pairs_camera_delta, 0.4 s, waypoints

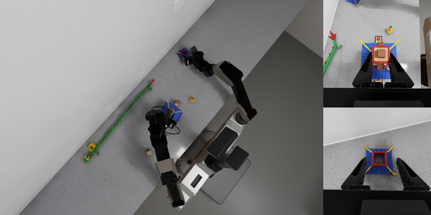R 181 -378 1324, -43 -65 62, 87 -49 9, 65. L 51 27 1091, 44 -53 73, 82 56 -9, 31. Camera 1303, 0 -17 -99

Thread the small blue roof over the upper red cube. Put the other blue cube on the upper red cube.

R: position x=-1 y=-2 z=-2 rotation rx=+0.2 ry=-0.1 rz=+0.1 grip=+1 | L: position x=-5 y=+4 z=+2 rotation rx=-0.9 ry=+0.0 rz=-0.6 grip=-31
